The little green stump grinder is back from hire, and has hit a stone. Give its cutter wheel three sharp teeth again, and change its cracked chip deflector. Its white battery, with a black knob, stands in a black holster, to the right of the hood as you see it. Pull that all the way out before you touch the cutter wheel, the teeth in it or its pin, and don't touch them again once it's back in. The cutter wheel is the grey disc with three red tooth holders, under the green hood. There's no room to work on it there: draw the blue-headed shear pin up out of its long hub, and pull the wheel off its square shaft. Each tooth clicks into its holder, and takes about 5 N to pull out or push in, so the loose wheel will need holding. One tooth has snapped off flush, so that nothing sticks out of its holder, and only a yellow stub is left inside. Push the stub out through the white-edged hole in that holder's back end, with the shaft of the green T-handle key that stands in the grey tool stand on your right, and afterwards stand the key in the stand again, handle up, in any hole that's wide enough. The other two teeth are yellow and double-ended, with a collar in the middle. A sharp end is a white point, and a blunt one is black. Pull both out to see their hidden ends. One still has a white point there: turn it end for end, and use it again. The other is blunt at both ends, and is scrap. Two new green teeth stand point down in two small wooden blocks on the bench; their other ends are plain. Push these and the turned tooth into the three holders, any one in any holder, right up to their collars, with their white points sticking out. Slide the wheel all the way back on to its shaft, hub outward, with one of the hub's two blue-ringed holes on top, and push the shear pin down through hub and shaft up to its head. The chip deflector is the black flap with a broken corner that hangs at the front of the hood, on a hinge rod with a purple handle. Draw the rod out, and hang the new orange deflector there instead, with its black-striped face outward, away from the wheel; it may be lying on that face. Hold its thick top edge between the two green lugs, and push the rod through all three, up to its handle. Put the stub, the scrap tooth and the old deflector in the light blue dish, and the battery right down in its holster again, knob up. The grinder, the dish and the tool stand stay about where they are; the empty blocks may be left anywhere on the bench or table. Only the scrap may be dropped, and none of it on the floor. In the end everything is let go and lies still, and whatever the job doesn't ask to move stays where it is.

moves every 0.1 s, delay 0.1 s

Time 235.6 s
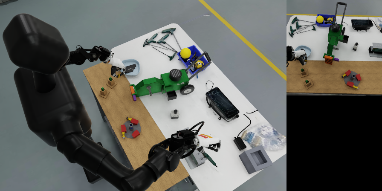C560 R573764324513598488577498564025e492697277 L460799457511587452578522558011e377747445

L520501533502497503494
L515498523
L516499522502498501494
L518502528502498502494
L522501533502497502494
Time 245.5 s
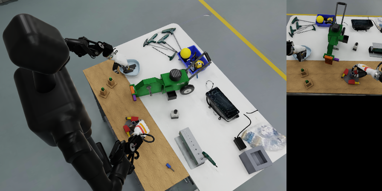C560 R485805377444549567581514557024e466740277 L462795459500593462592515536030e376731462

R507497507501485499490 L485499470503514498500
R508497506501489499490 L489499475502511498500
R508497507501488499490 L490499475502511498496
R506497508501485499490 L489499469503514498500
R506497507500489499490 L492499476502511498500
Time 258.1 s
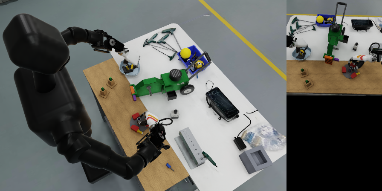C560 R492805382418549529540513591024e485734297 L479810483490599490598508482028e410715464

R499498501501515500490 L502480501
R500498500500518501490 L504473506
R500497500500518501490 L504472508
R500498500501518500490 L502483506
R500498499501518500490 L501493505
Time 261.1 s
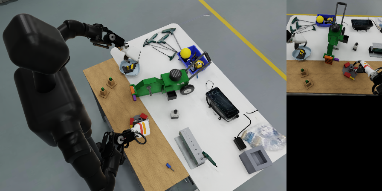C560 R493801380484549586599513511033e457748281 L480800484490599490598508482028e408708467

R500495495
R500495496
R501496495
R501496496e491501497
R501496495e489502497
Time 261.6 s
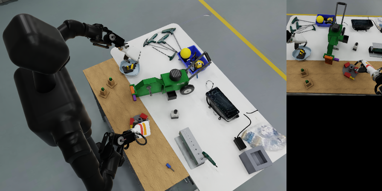C560 R494798378484549586599513511033e454748280 L480800484490599490598508482028e408708467

R500497498
hold
hold
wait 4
L488496493497496498500
L476491485494491496500
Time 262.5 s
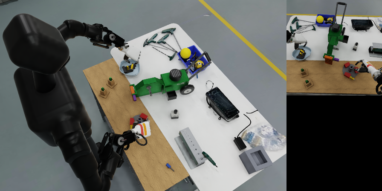C560 R494797377484549586599513511034e452748279 L479800483491599489598507482028e406707468

L471490486493490496500
L469491487492489495500
L469490485492488494500
L472493488493491496500
L473493487492490496500
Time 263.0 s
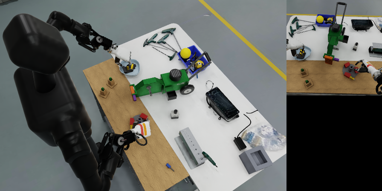C560 R494797377484549586599513511034e452748279 L465795474503597475600497500029e389701474

L471493484491487494500
L478497489494491496500
L479498491493490497500
L478496486491487494500
L473499484489485494496
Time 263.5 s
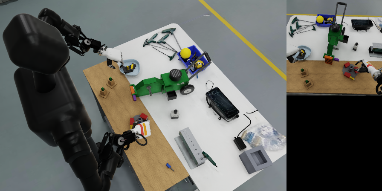C560 R494797377484549586599513511034e452748279 L456792467517592465598489519029e378699475

L473501485489485494500
L477503487489485494500e477509496
L479505487489486494500e479512495
L476511487489485495500
L481511489489486495500
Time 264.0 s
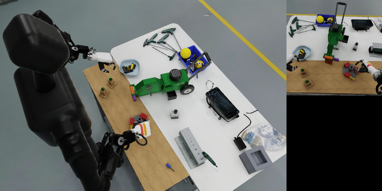C560 R494797377484549586599513511034e452748279 L446791461540581456587482546029e368702473

L491507492493492497500
L495507493494493497500e487516493
L497506495493490495500e480522489
L486516491491491499500
L488513492494495501500
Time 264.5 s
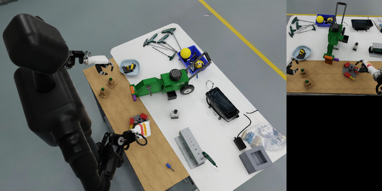C560 R494797377484549586599513511034e452748279 L444793458554571455576482563029e362709470

L495508495496495499500e488513491
L499506497496494497500e486517489
L492514493494493499500
L493512494494493498500
L497507496495495498500
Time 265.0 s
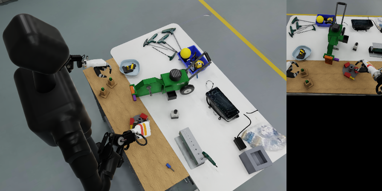C560 R494797377484549586599513511034e452748279 L442796457562565456568484571029e356715466

L495506496497498500500
L499502498e495504496
Le496503496
L498503498
L499502499
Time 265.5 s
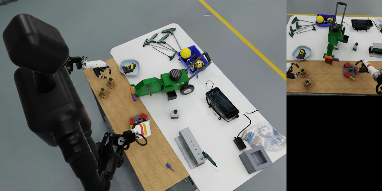C560 R494797377484549586599513511034e452748279 L441798456563563455566486573029e354718463

L501499501
hold
hold
hold
hold
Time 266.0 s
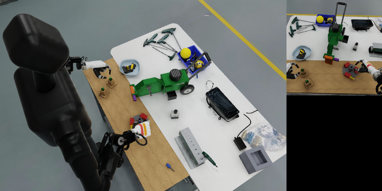C560 R494797377484549586599513511034e452748279 L441798456564563455566485574029e354719463

hold
L504504497
L507507495
L508507494
L505504496e493512489
L504503497e490512487
L497510493
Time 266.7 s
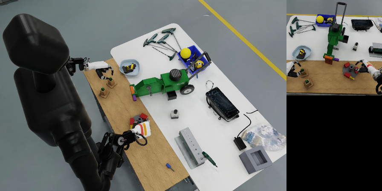C560 R494797377484549586599513511034e452748279 L445799455564563456566484573029e354723461

L500508495
L504504498
L505503498e494511488
L504504497e492513485
L497507493
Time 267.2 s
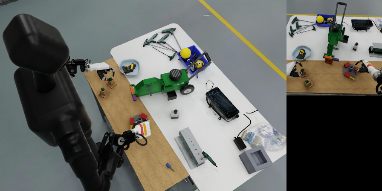C560 R494797377484549586599513511034e452748279 L447801454564563456566484573029e352727457

L498504496
L500500500500500500473
L500500500500500500473
L500500501500500500494
L500500501500500500494
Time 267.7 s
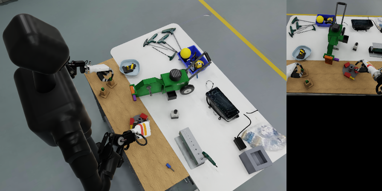C560 R494797377484549586599513511034e452748279 L446803453564563455566486574011e351728455

L500500501500500500494
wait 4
R493484511505495505500 L500488500
R486469523510491510500 L500476500
R488460528512490510496 L499471500
R487461528511490510500 L498472500e487486500
R487460528511490510500 L499472499e487488498
R487460529511490510500 L497476493498501501494
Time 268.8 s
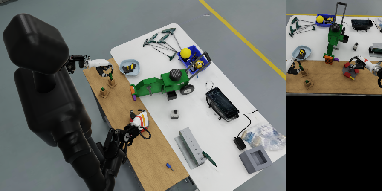C560 R486782389463529588591529529034e457748281 L447790453564563456566484574011e348723457

R489465526510492508493 L506479485494502499494
R491470522509493507493 L514481477491503497494
R491474519508493507500 L518482474490503496494
R497485511504497504500 L520482473490503496494e504513495
R501495504e512493499 L520483472489503496494e505516493
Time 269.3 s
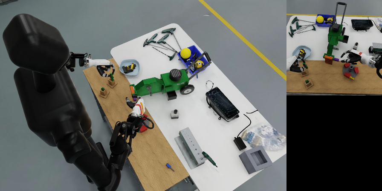C560 R480767400448508585581536547029e463748287 L453779443564553445569493572011e348722458

Re513491496 L520485469488503496494
L513490482493501497494
L513489482493501496494
L516487475490502496494
Re510492496 L520484470489504496494
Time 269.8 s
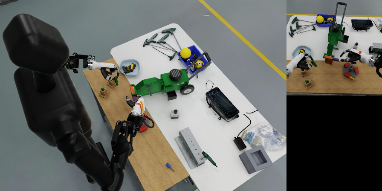C560 R480766400448508585581536546029e466746286 L459774433565541436570500571011e351727456

Re513491496 L514489482493502497494
R501501499 L514489482493502497494
L516487475490503496494
L518485473490503496494
Re511491497 L513490482493502497494
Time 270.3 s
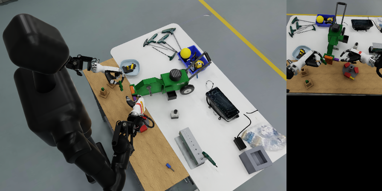C560 R480766400448508585581536546029e469744286 L467768422563527427574507567011e356733454

Re513489496 L511491484494501497494
L510492484494501498494
L510492485494502498494
L508494488496502498494
Re511491498 L506495490497501499494
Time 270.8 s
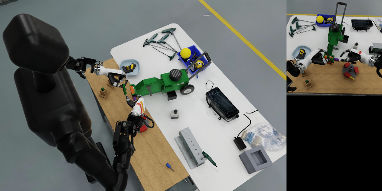C560 R480766400448508585581536546029e471742285 L472764415562517424576511564011e360738452

Re512490498 L505496492497501499494
L504496493497501499494
L504497493
L504497493498500499494
Re509491499 L504497494498501499494
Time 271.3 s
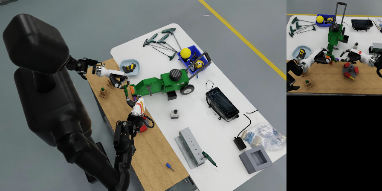C560 R480766400448508585581536546029e474740284 L474763411562513422577513563011e363740451

Re511490499 L503498494498501499494
L502498496
L501499498
hold
hold
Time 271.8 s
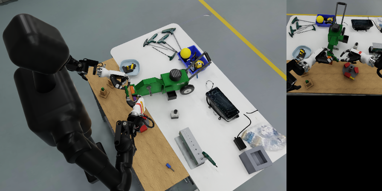C560 R480766400448508585581536546029e476738284 L475762410561511422577513562011e364741450

hold
hold
hold
hold
R497503504500500499500
R494506508
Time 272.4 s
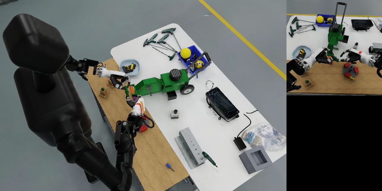C560 R480767400448509585581536546029e476738284 L476762410561511422577513562012e364741450

R492506509500499499500
R496503505
R497502504e506496503
R497503505e507496504
R496503505500500498500
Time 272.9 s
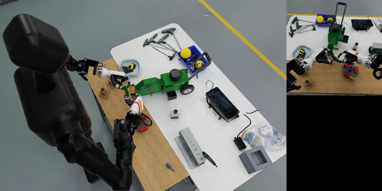C560 R478769403448509585581535546029e477739287 L476762410561511422577513562012e364741450

R496503505
R494503505
R497503503
R498501502e506496502
R500501501e506495501
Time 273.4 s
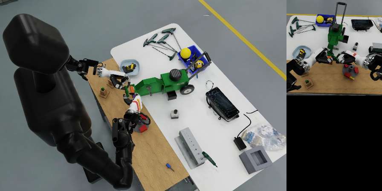C560 R476770405448510585582534546029e477739289 L476762410561511422577513562012e364741450

R501500500500499499475
R500500499500500499475
R500500500500500500495
R500500500500500500495
R500500500500500500495
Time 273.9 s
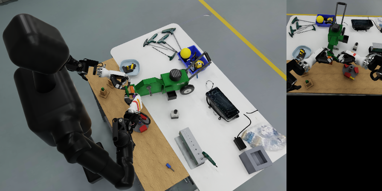C560 R476770406448510585582533547011e479738289 L476762410561511422577513562012e364741450

hold
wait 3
L499500500500500500523
L499500500500500500523
L500500500500500500512
hold
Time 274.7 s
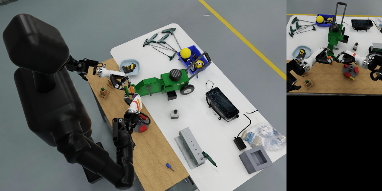C560 R476770406448510585582533547011e479737288 L475762410561511421577513562023e363741450

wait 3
R512497492502498499495 L497508502
R525493485504497498495 L495515503
R534493480504498497495 L492521504
R532494480504497497495 L492521504
R532494480504497498495 L492522504
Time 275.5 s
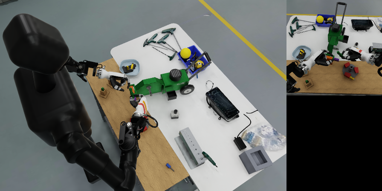C560 R486766399443506582580527553011e480733283 L474768411561510422577512562023e362741449

R533494480504497498495 L492521504
R534492480504497497495 L497511500504503500506
R534492481504497497495 L503500495509506500506
R533492481504497497495 L507493494511507499505
R532492481504497498495 L507492494511508498500
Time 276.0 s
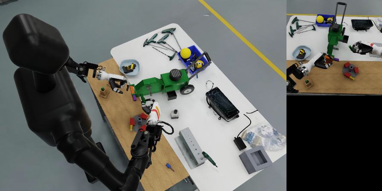C560 R502763389438502578577519561011e482727279 L473772411556518419581506558025e363740450

R533491481504498498495 L507494494511508498500
R533491482505498497495 L507494494511507498500
R520495489503499498495 L508494493513508498505
R508498497 L509495491516510498505
L511497491517511498500
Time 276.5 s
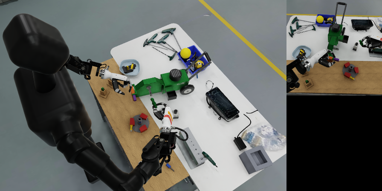C560 R513760383435500576576513564011e484724279 L476771408546534418588494547027e369739454

L511497491516511497500
L512499491516510497505
L511501491516510498505
L512502490516511498500
L512504490516511497500
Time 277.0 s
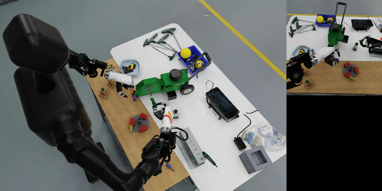C560 R513760383435500576576513564011e484724279 L480772403532557424595481525029e380737457

L512506490516510497505
L511507490516510498505
L511509489515511498506
L512510489516511498505e522502493
L512513490516510498500e522503491
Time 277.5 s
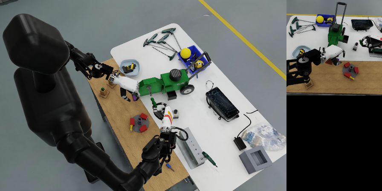C560 R513760383435500576576513564011e484724279 L485778399520579442596474497033e393736457

L511514487515510498500
L510517488515511498500
L512517488515511497500
L512520489516511498500
L511522488516511498500
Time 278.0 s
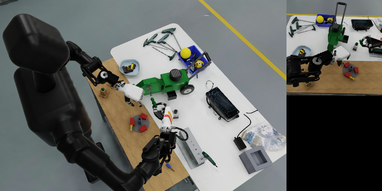C560 R513760383435500576576513564011e484724279 L490787395514591461593475474033e403736453

L511521488515510498500
L509518489512508498500e527490490
L508515491509507498500e525488492
L509503497505503498500
L506504496505503499500
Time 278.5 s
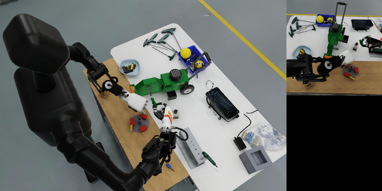C560 R513760383435500576576513564011e484724279 L493797391512597480587480456033e414733448

L503508495505504499500
L503508495505504499500e515492494
L503506496504503500500e515490495
L507501497503502499500
L504503496503502499500
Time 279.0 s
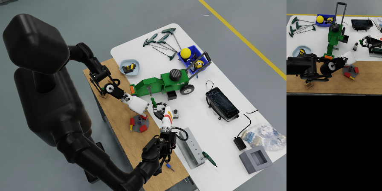C560 R513760383435500576576513564011e484724279 L495801390511599487585484450033e419730446

L502505496503502499500
L502505496503502499500
L501504497e509494496
L501502497e508493498
L504497499
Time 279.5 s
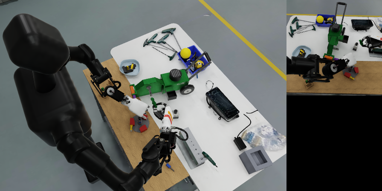C560 R513760383435500576576513564011e484724279 L495803389512599491584485447033e422730443

L501498499
hold
hold
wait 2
L498502495
L496503491
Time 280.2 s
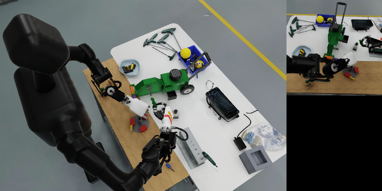C560 R513760383435500576576513564011e484724279 L496803389513599492584485447033e423729443

L494504489
L496503493
L497502494
L497502494
L496502493
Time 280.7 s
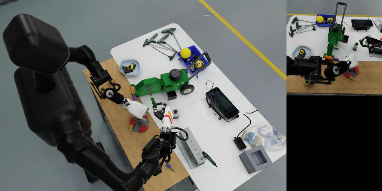C560 R513760383435500576576513564011e484724279 L494804385513599491584485447033e423730441

L496502493
L497502493
L497502494500500501500
L498502496
hold
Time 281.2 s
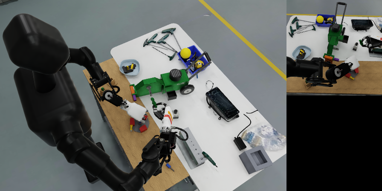C560 R513760383435500576576513564011e484724279 L493805383512599492584485447033e423731440

L500500500500499500464
L500500500500499500464
L499500499500500500482
L499500499500500500482
L500500499500500500482
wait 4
R509509503496497494495 L500498500500508500490
R517517506492494488495 L499496499500515500490
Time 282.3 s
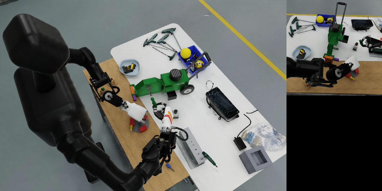C560 R514761383435502576575512565011e485724280 L493805382512599491583485446024e423731440

R519519507492493486495 L502496505501517499490
R517520506493492486495 L504497506501518499490
R512523503492492486495 L504498507501517499490
R509523502492492486495 L504497506501517499490e511481503
R506524499493492486495 L503498505501517499490e512482500
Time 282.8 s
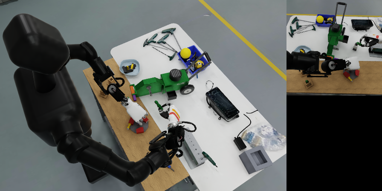C560 R522772384429530564568505573011e490723290 L491805381507599487561486422024e425725443

R504524497493491486495 L506496504501517498490
R500526493493490486495 L504499502500518498490
R498527492493490486495 L502502502500518499490
R494529489493490487495 L502501502501510499490
R492529487494490487495 L503500501
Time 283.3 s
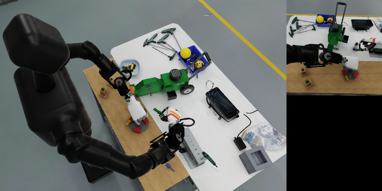C560 R522785381431555546555499583011e492722296 L492805382504599486534485407024e429721441

R489530484494490488495 Le505494497
R485532483494489489495 Le505494497
R489521488496493493495
R489520488496493493496
R487526484495491490496
